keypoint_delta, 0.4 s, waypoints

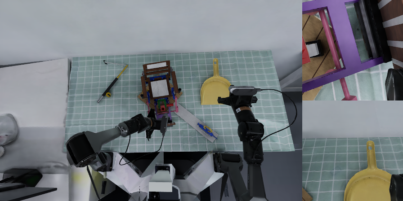R 292 761 287, 0 50 87, 100 0 0, 0. L -42 989 183, 25 95 17, -16 21 -96, 0. Camera 1062, -6 95 30, 100 6 0

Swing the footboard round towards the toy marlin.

R500500500 L512503492493502494495503494
